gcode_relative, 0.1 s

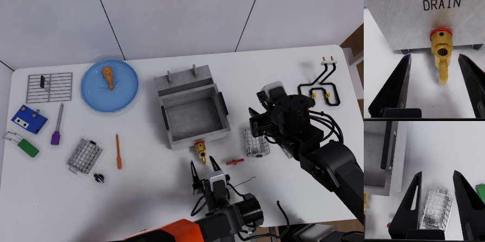R 362 -198 199, 69 16 -71, 25 -97 3, 34. L 250 -48 76, 93 19 -32, 17 -98 -9, 54. Camera 168 20 837, 27 -3 -96, -10 -100 0

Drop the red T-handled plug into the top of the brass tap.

T1 G91 G1 X-8.0 Y2.0 Z-6.8 A-1.5 B1.2 C6.2 S45.0
T2 G91 G1 X-8.7 Y20.0 Z18.1 A-0.1 B0.7 C-0.7 S92.6
